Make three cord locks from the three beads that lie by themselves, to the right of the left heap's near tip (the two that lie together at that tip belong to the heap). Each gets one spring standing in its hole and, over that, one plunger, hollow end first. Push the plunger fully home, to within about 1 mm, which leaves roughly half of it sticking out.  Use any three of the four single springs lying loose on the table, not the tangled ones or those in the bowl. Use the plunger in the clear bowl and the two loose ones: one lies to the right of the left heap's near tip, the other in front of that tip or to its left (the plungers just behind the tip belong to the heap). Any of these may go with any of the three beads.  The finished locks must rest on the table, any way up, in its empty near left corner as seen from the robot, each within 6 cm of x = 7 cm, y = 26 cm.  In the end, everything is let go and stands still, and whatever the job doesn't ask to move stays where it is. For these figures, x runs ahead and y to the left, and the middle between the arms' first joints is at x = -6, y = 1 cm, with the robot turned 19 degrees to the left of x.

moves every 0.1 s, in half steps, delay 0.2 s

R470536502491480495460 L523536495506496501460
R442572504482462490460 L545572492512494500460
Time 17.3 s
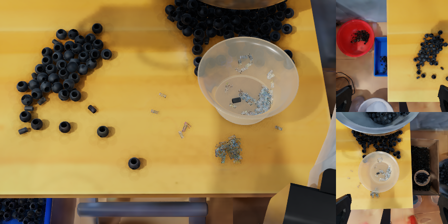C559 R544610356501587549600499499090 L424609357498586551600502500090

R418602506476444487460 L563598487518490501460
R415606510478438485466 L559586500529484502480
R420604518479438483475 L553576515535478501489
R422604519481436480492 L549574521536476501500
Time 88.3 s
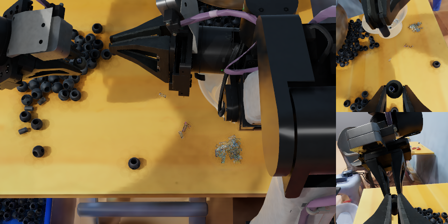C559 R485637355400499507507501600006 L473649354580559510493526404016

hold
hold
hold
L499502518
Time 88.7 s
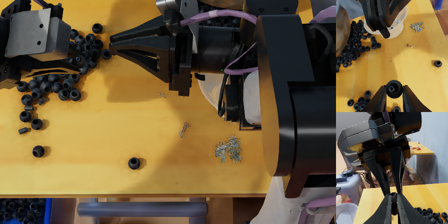C559 R485637355400499507507501600006 L473648354580559512493528404016

L501502532
L500502542
L499500536
L500498514
L500498498
L501500490
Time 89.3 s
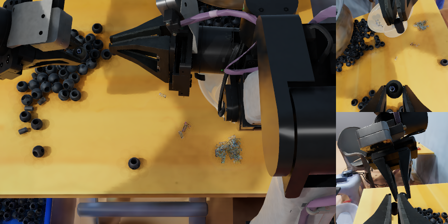C559 R485637355400499507507501600006 L473649358580559511493528404016

L500500484
L499500482
L499500482
L500500484
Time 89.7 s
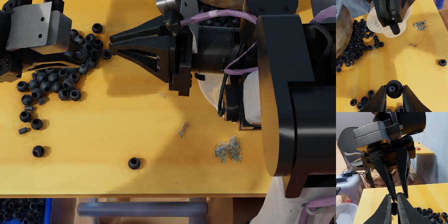C559 R485637355400499507507501600006 L473648357580559512493529404016

L498502488
L499500494
hold
hold
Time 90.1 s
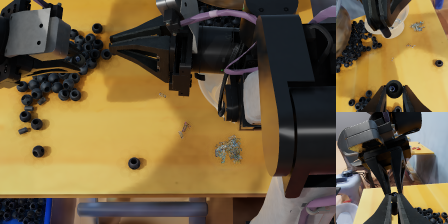C559 R485637355400499507507501600006 L473648355580559512493529405016

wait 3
L502502516
L502502530
L504502542
L503500536
L502500516
L500498500
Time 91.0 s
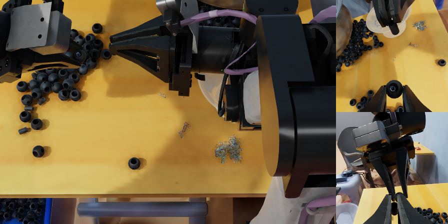C559 R485637355400499507507501600006 L473648357580559511493528404016

L501500492
L500500486
L501500482
L500498484
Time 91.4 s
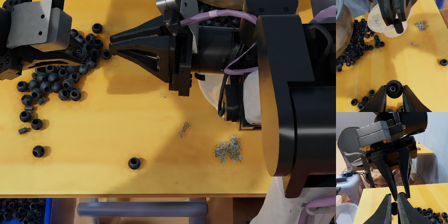C559 R485637355400499507507501600006 L473649358580559511493528404016

L500500484
L501500490
L499502496
hold
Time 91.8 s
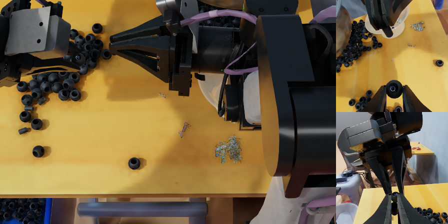C559 R485637355400499507507501600006 L473648355580559512493529405016

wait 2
L503502518
L505502532
L506502542
L505500536
L502498516
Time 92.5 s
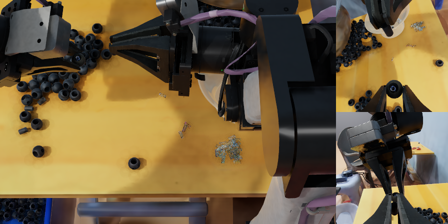C559 R485637355400499507507501600006 L473648356580559511493528404016

L500498500
L499498492
L498498488
L499498482
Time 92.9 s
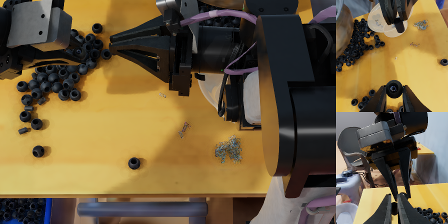C559 R485637355400499507507501600006 L473649358580559511493528404016

L499500482
L499500482
L501500490
L499500494
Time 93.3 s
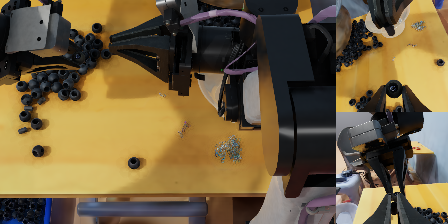C559 R485637355400499507507501600006 L473648356580559512493529405016

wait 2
L504502516
L508502529
L512502539
L509500537
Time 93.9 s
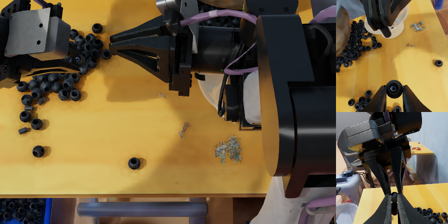C559 R485637355400499507507501600006 L473648355580559512493529404016

L505498520
L500498502
L499498494
L496498488
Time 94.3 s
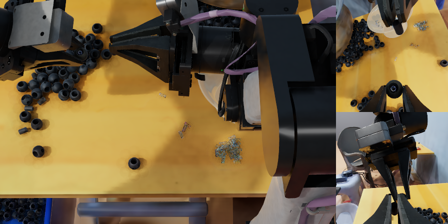C559 R485637355400499507507501600006 L473649358580559511493528404016

L496498484
L495500482
L496500484
L497502490
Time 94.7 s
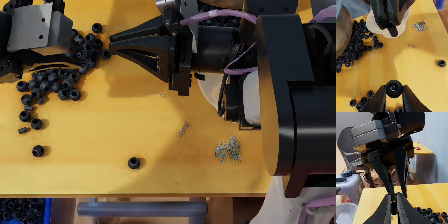C559 R485637355400499507507501600006 L473648356580559512493529404016

L497500496
hold
hold
L504502516
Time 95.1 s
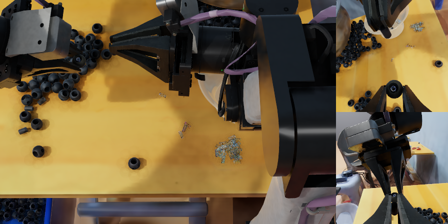C559 R485637355400499507507501600006 L473648355580559512493529404016

L508502529
L512502539
L510500539
L507498519
L503498504
L499498494
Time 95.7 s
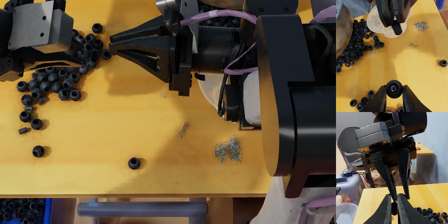C559 R485637355400499507507501600006 L473649358580559511493528404016

L496498488
L496498484
L495500482
L496502484
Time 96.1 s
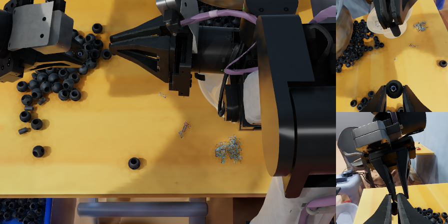C559 R485637355400499507507501600006 L473648357580559512493529404016

L497502490
L497502496
hold
hold
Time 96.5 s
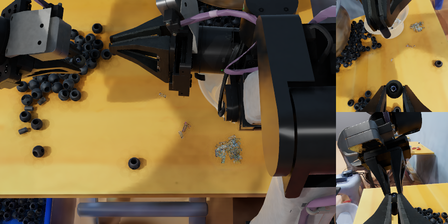C559 R485637355400499507507501600006 L473648355580559512493529404016

hold
L500500500500500498490
L500500500499500494490
L500500500499502490490
L502500500496502484490
